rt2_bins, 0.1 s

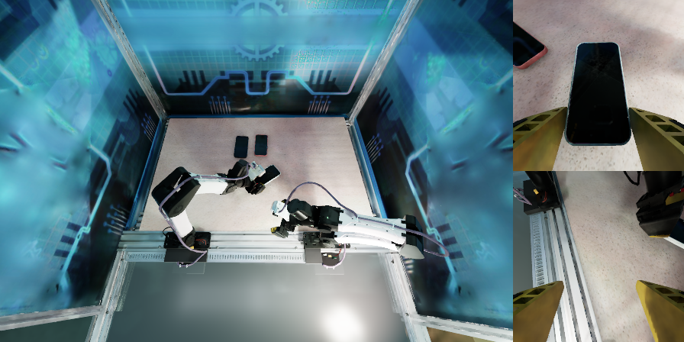R 75 -86 100, 22 66 -72, 95 -32 0, 92. L 282 -5 48, 39 -60 -70, -82 -57 4, 74. Camera -191 -5 972, 50 1 -87, 0 -100 -1

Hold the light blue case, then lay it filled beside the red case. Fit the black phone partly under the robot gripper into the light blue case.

0 128 128 128 128 128 128 1 138 122 128 128 127 141 165
